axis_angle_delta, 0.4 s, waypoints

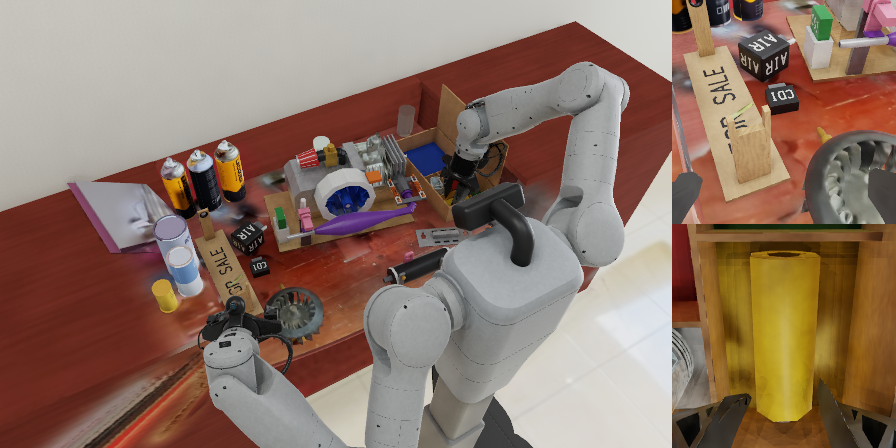R 416 -258 44, -1 19 -98, -100 3 1, 38. L 259 401 195, 75 -33 -57, -39 -92 3, 82. Camera -363 525 1178, 57 -31 -76, -48 -88 0

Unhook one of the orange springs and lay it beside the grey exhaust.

right position: 0.4 0.0 6.0; rotation: -0.72 -0.68 0.13 1.0; gripper: 3.8
